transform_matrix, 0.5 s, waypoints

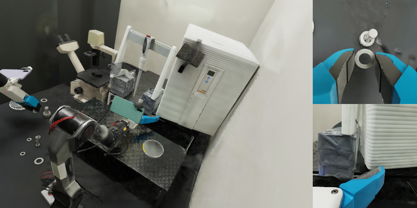R 517 -300 213, 100 -5 -6, -5 -100 1, 157. L 265 201 86, 55 -8 -83, 25 -93 25, 30. Camera -242 -525 782, 82 19 -54, 38 -88 27
right matrix: 0.062 -0.049 0.997 0.517 0.007 -0.999 -0.050 -0.300 0.998 0.010 -0.061 0.213; gripper: 0.157
left matrix: 0.799 0.254 0.545 0.265 0.349 -0.934 -0.077 0.201 0.490 0.252 -0.835 0.086; gripper: 0.030

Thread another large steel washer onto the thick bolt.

right matrix: 0.060 -0.049 0.997 0.517 0.008 -0.999 -0.049 -0.300 0.998 0.011 -0.060 0.214
left matrix: 0.784 0.247 0.569 0.266 0.356 -0.930 -0.087 0.203 0.508 0.271 -0.817 0.094; gripper: 0.020
